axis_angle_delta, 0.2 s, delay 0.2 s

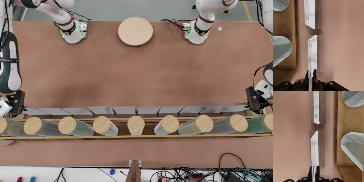R 668 -653 180, 0 0 -100, 100 4 0, 7. L 641 683 180, 0 0 -100, -100 -2 0, 7. Camera 874 19 1046, -35 0 -94, -1 100 0

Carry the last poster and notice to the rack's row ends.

right position: 0.2 0.2 -0.3; rotation: -0.17 0.40 -0.90 1.0; gripper: 0.0
left position: 0.3 0.0 -0.1; rotation: 0.06 -0.39 0.92 0.6; gripper: 0.0
